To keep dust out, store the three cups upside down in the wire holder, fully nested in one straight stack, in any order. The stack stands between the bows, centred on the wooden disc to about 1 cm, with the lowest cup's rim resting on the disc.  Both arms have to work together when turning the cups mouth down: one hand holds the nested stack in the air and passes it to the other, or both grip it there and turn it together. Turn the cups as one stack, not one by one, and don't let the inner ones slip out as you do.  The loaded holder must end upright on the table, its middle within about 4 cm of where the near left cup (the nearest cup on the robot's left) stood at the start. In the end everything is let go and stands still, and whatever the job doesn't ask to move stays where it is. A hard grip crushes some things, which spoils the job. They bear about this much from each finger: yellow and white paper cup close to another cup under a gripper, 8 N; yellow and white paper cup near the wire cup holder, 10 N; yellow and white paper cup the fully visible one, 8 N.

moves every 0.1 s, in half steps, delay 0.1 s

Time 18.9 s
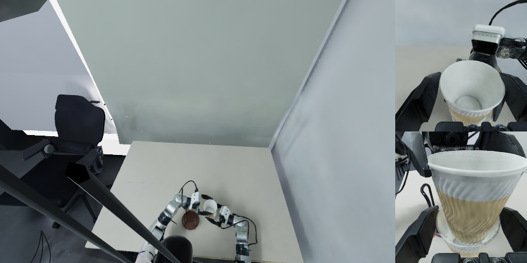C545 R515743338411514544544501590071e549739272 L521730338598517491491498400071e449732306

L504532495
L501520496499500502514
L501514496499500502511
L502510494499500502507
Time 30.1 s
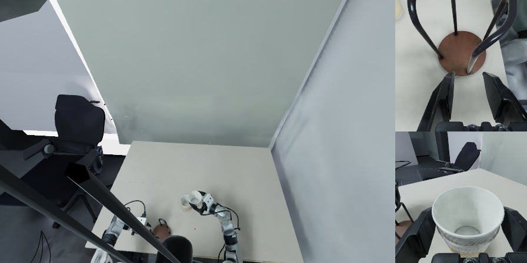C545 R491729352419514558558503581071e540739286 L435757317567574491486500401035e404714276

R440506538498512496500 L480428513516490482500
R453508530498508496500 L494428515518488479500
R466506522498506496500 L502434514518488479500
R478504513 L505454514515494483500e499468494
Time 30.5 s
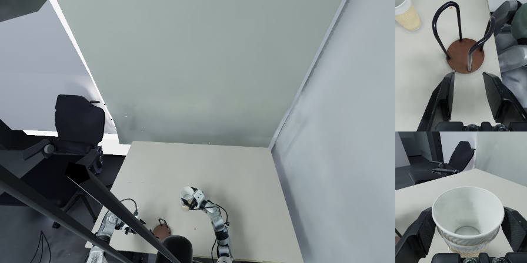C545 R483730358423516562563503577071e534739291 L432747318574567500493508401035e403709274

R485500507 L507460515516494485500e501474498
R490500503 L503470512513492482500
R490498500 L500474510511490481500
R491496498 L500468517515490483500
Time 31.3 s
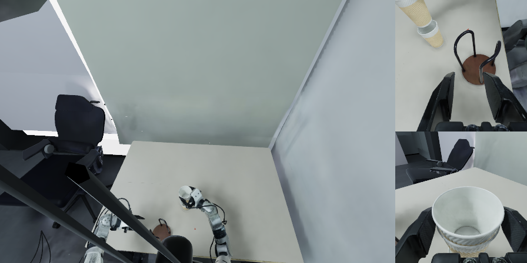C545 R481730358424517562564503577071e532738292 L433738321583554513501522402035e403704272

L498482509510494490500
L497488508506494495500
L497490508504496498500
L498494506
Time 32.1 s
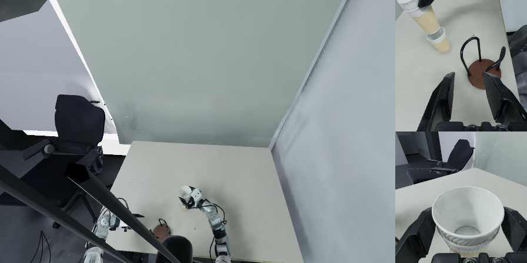C545 R481730358424517562564502577071e532738292 L433736322585550518505525403035e403704272

hold
hold
hold
R500514500
R499528502
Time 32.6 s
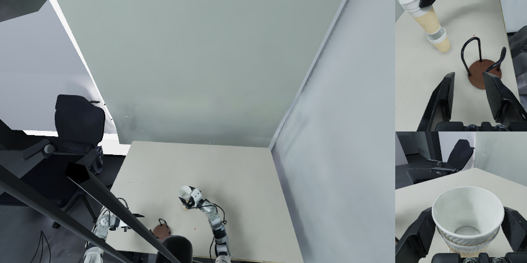C545 R481731358424517562564502577071e532739292 L433736322585550518505525403035e403704272

R499556502
R502576501
R500560500
R500554500
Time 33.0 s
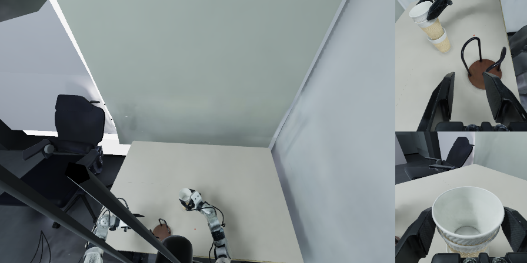C545 R481741359424517563564503577071e531742289 L433736322585550518505525403035e403704272

R501558498
R501554498
R501540498
R500522497502500501514
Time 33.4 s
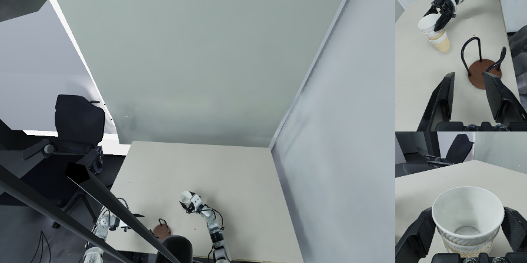C545 R481749359424516563564502577071e530744287 L433736322585550518505525403035e403704272

R500512497500500500511
R500506497500500500507
R500506497
R500506497
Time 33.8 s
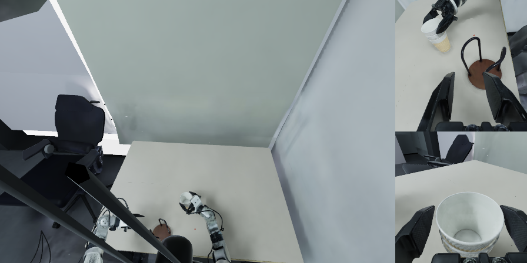C545 R481750359424516563564502576081e529744286 L433736322585550518505525403035e403704272

R500506497
R500520497
R501532498
R501544498
R501544498
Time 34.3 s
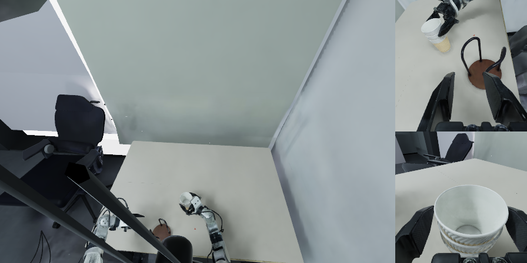C545 R481754358424516564565502576081e528745286 L433736322585550518505525403035e403704272

R498542499
R498534499
R500528497
R501516498
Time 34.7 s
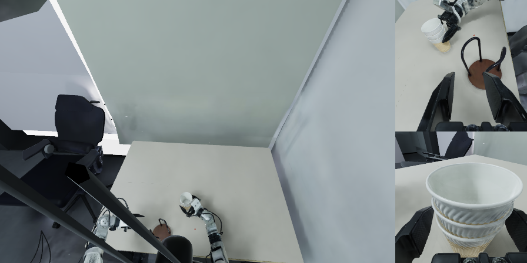C545 R481760358425516564565502576081e527745286 L433736322585550518505525403035e403704272

R498512499500498500495
R498514499500498500495
R497514500500498500495
R497512500500500500495
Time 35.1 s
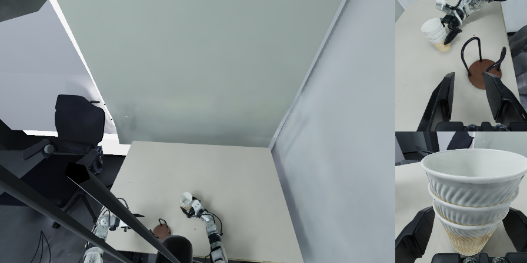C545 R481763358424516563565503576076e526745286 L433736322585550518505525403035e403704272

R497512500500500500495
R497506500503500500495
R499502502503500500495
R499496502503498500495
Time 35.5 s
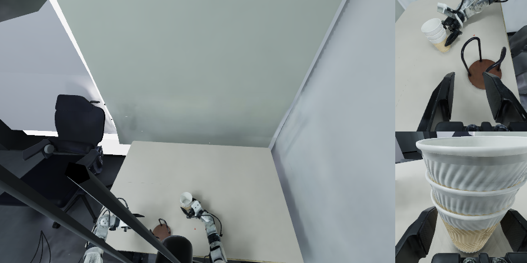C545 R481765358425516564565502576069e525745286 L433736322585550518505525403035e403704272

R499496502500498500495
R497496500500498500495
R499496502500500500495
R499496502500500500495
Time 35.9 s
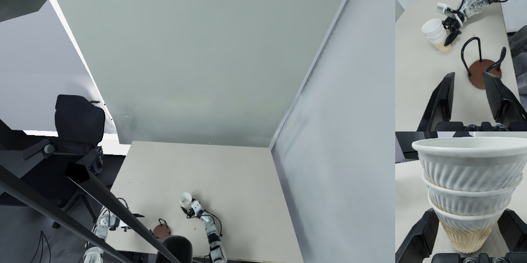C545 R481765358424516563564502577065e525745286 L433736322585550518505525403035e403704272

R499498502500500500495
hold
R499498502502500501508
hold
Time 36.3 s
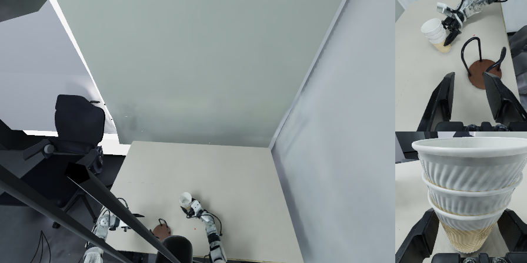C545 R481765358424516563564502577064e525745286 L433736322585550518505525403035e403704272

hold
hold
hold
R501484496499498502500 L510494503507504500540
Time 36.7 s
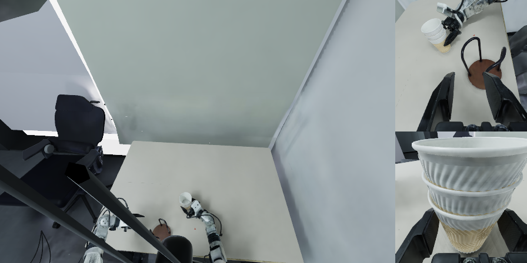C545 R481765358424516563564502577064e526745286 L433736322585550518505525403035e403704272

R502468491 L519486504514508501540
R503454480490494507500 L535476506528518503532
R501450471480490513500 L546468509536522505513
R499458464472484521500 L553466509540526503500
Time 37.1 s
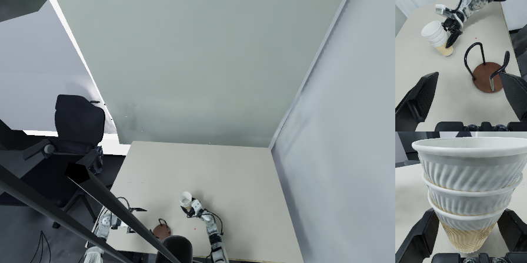C545 R481758356422517560562506578064e528745285 L438732324586548519498539408080e403704273

R500468460468480526500 L554470508539526504500
R503478460465480527500 L554478508539526504500
R504480458465480527500 L554488508540524507500
R504478458463480527500 L554494508541524505500
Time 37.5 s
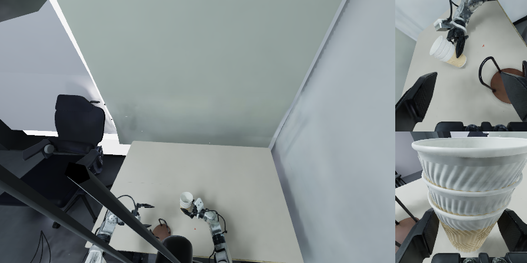C545 R481753349413515547550529582064e532745284 L448726326588544517485560422081e404708275

R504478458463478527500 L552498506540526507500
R504478461464478528500 L552500506538526506500
R504474461467478528500 L552502506538524506500
R504474461465480527500 L554502508538524506500
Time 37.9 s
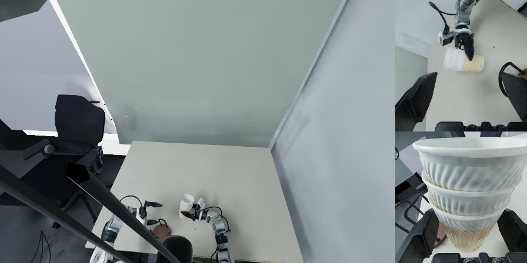C545 R481750342406510533533552579064e534744285 L457725328590542515473577442081e405714281

R504476461464480528500 L554500508540526507500
R504472461464480528500 L551500508538524506500
R506472462464478528500 L548502508537522507500
R507474463465478527500 L538506506530518507500
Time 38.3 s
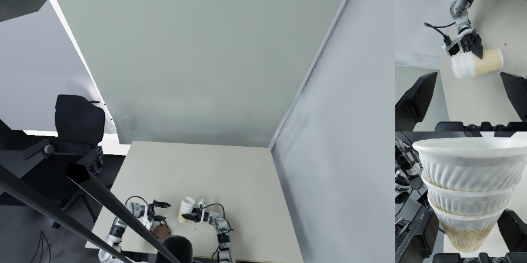C545 R481746336402501519514571569064e535743285 L466724329591541511465588467081e409719287

R507474463464478528500 L531508505524514505500
R509472462464480528500 L525512503518512503500
R507472460464480528500 L525510503516512502500
R509470462464480528500 L525508503516510502500
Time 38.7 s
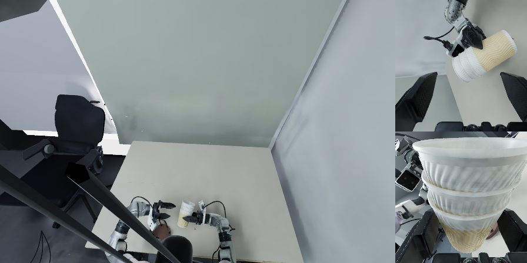C545 R481742329401489508495584554064e536742286 L471725330591541509462590480081e412722291

R509474462464480528500 L525508503518510503500
R509474462464480528500 L525508503518510503500
R509474462464480528500 L525506503518512503500
R507474463464480528500 L522506504516512502500
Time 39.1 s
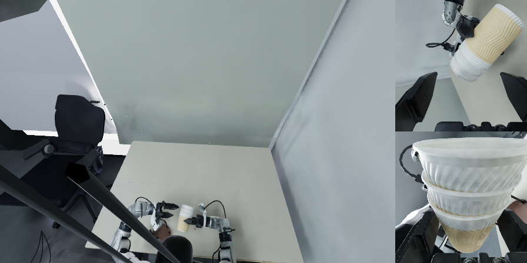C545 R481738322403476499477591535064e536742285 L474727331591541508460591490081e415724294

R508476469468482526500 L522504504516510502500
R508480476476486519500 L519504501512508501500
R507484480481490516500 L517502500512508501500
R507486480483492513500e514498491 L516500502512506501500
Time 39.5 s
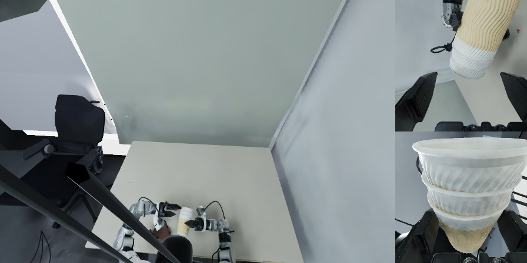C545 R482734318407465494464592519064e535743285 L477728331591541507459591498081e418725296

R507488483486494512500e517498490 L516500502512506501500
R505488484486494512500 L516498502510506500500
R503490485486494512500 L516498502510508500500
R506490485486494509500 L517498500510508500500
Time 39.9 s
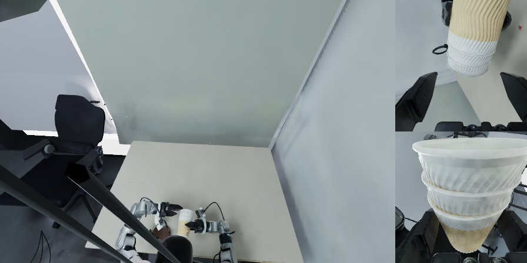C545 R482733315409460493459591512064e537743284 L478729332591541507459591504081e419726297

R506492489490496507500 L513498500507506500500
R505492494494498508500e512498494 L508496499504504501500
R507494498496500505500e512496497 L508494499
R504496498 L508494499
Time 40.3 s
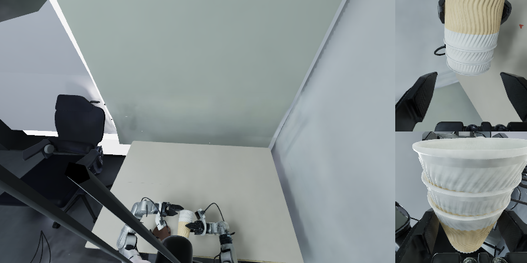C545 R482733314409458493458590508064e537743283 L479729332591541506459591506081e420726298

R504494501 L507494498
R504496501 L507498498
R504496501 L504500498
R504498501
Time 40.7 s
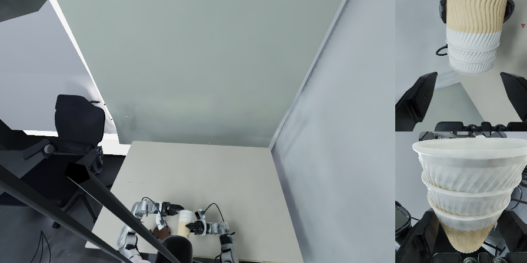C545 R482732314410457493457590507064e538743283 L480728332591541506459591508081e420726298

hold
hold
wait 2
L506506499
L511512498500502500500
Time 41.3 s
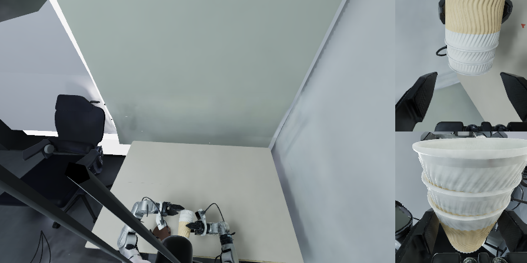C545 R483732314410457493456590507064e538743283 L480728332591541505458591508081e421726299

L523518499
L527522500500502500500
L522518501
L518514503
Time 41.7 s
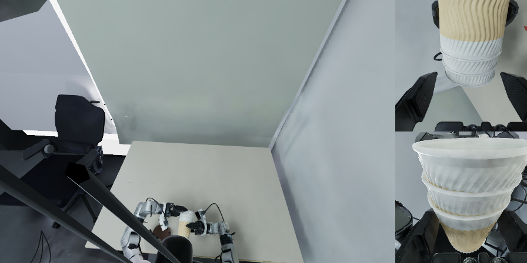C545 R483732314410457493456590507064e538743283 L485732331591541503459591509081e424729300

L516512505
L516510502
L513508502
L512506501
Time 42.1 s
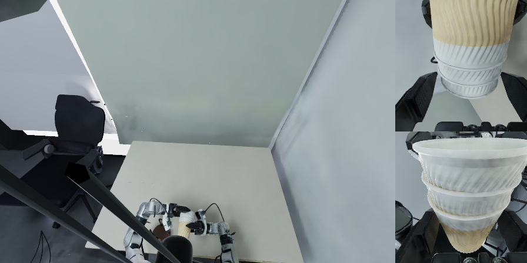C545 R483732314410457493456590507064e538743283 L488733331591542503458590509081e426730300

L512506501498500499495
L514508501498500499495
L512506501500498500495
L506504502500498500495
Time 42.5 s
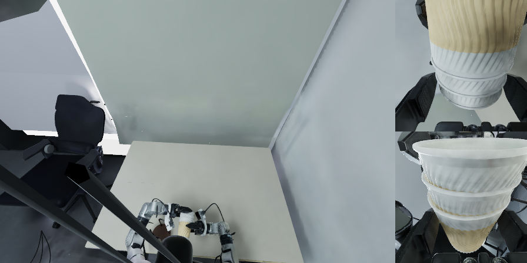C545 R483732314410457493456590507064e538743283 L490734331591542503458590509076e427731300

L500502500500498500495
L500500500498500499495
L499502502498500499495
L497502500500500500495
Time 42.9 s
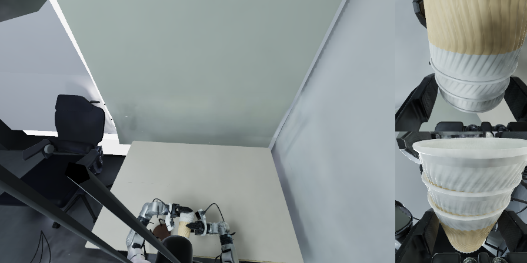C545 R483732314410457493456590507064e538743283 L491734332591541504458591509071e428731300

L498502499500500500495
L498502499500500500508
hold
hold
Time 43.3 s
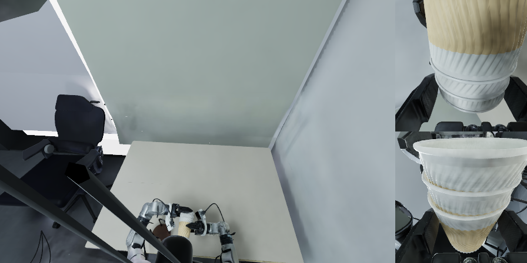C545 R483732314410457493456590507064e538743283 L491734332591541503459591509071e428731300

hold
hold
R500500500502500501518
R500500500502500501518
R498502499501500498510
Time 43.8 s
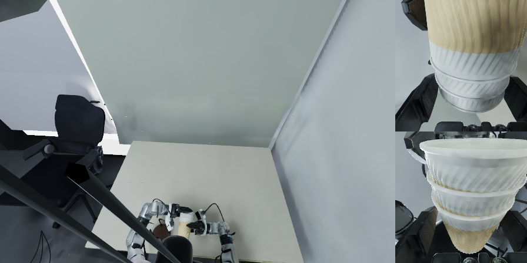C545 R483731314411455494455589507081e538743283 L490735331591542503458590509071e428732300

R497504498 L502496501
R498504499
hold
R512508501497504498500
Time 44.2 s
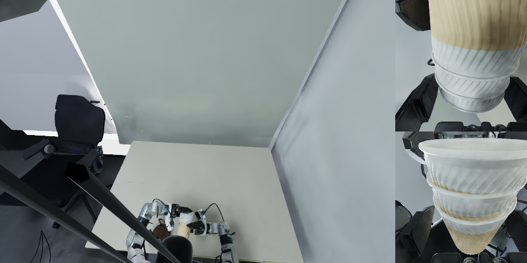C545 R483732314410456493456590507081e539743282 L490735331591542503458590508071e428731300

R523516502494506495500
R544526505489510492500 L491492498494496498500
R558534506486514489500 L481488499487494498500
R555534506486514489500e541480481 L472480491478486493500
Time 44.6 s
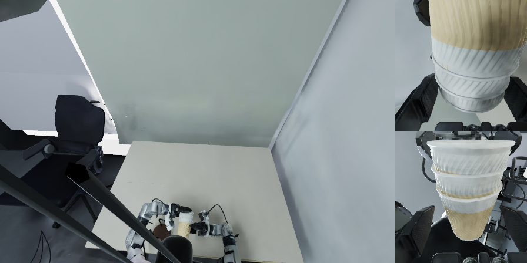C545 R489736314408461501461592505081e542741281 L488734332591541505458591505071e426731299

R542526504490510493500e534478488 L470476487470480490500
R520512503494506498500 L469470485467476488500
R506504502 L473464485467474483500
R503498502 L475472487467472483500
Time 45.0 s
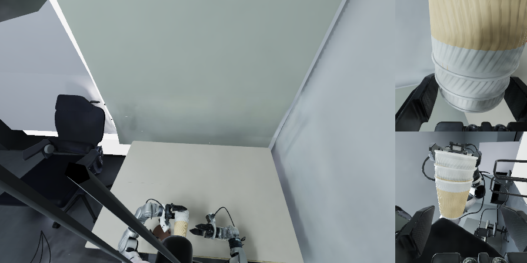C545 R494739315406465505465594502081e547739278 L483730330592538510464591482071e419731293

L475478487469472482500
L474486488470472480500
L474492488471470479500
L474494491473470480500
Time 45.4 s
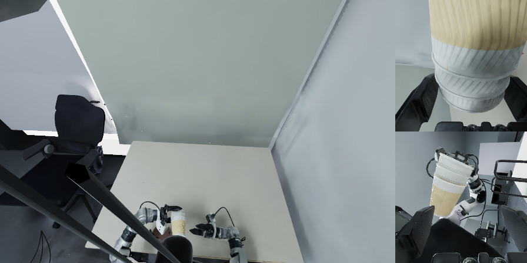C545 R495739315407465506465594502081e547739278 L478729328593532520479588458071e413732284

Re508490503 L474494491473470480500
Re509490504 L472494491473472480500
L473496490471472481500
L472496491474472481500
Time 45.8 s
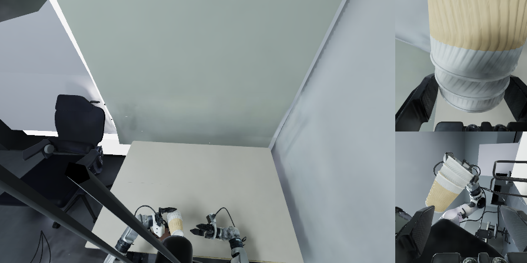C545 R495739315407465507465594501081e548738278 L473730326591526532498580440071e410732274

L473500490474472481500
L473502490474470478500
L473504490475472477500
L473504490476472475500
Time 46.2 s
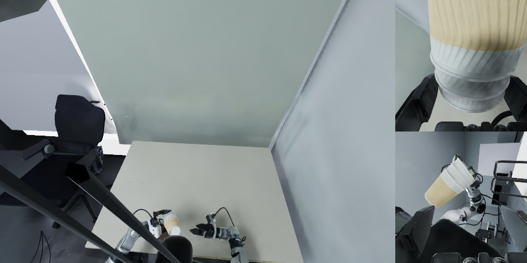C545 R495739315407465507465594502081e548738278 L468731324588521544520567428071e408732265

L472506491478472476500
L473508490475472477500
L472508487475472477500
L472510487475474477500
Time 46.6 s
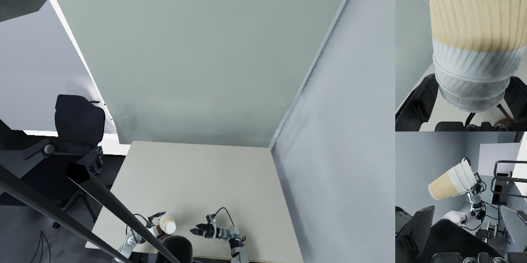C545 R495739315407465507465594502081e548738279 L463733323581516556542551425071e409733255

L472512487475474477500
L472514487475474477500
L473516485473474475500
L473514485473474475500
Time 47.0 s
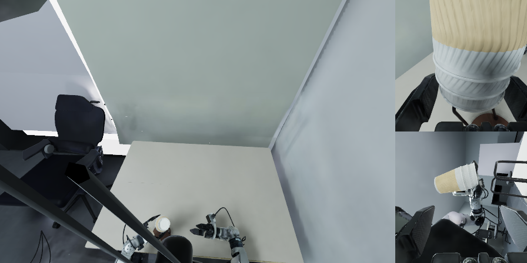C545 R495739315407465507465594502081e548738279 L458735321573513567561531427071e412733247

L476514485474476478500
L484510488482484484500
L488510489485488487500
L488510489486488489500
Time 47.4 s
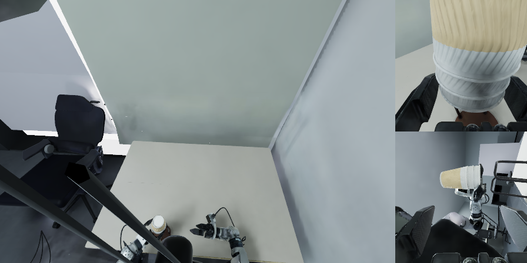C545 R495739315407465507465594502081e548738279 L454736320566513574573515433071e414732241

L488512486484488488500
L490510487486490489500
L488510489487488488500
L488510489486488489500
